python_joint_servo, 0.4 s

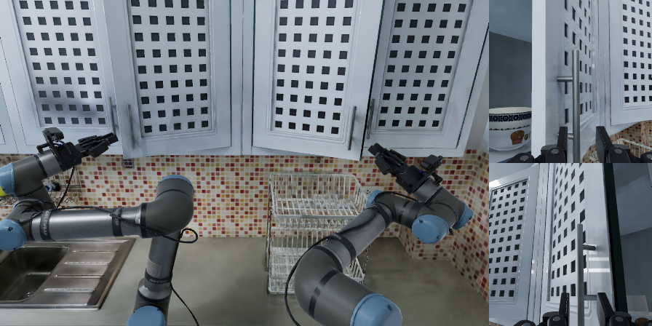R joints -138 -57 -116 -91 207 -84, 240 -417 706, 63 62 47, 69 -72 1, 28. L joints 8 -76 -104 -14 -57 7, 262 429 733, 64 -74 21, -76 -65 0, 28. Camera -774 10 1057, 93 -1 -37, -1 -100 0
right.servo_j([-2.405, -0.994, -2.020, -1.589, 3.608, -1.462])
right.gripper.move(0.028)
left.servo_j([0.138, -1.319, -1.813, -0.236, -0.993, 0.115])
left.gripper.move(0.028)

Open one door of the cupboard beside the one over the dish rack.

right.servo_j([-2.351, -1.094, -2.003, -1.437, 3.617, -1.379])
left.servo_j([0.022, -1.397, -1.763, -0.206, -0.946, 0.129])
